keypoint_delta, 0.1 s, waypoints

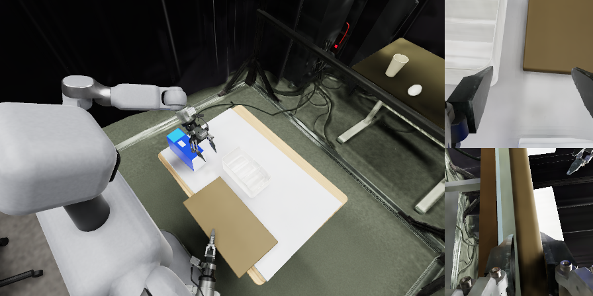R -41 1093 292, 12 0 99, 0 -100 0, 23. L -59 956 598, 48 71 -51, -73 1 -68, 66. Camera 1100, 0 83 56, 100 0 0

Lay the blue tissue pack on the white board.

R501500502500475499500522499 L416496553479503485517497508
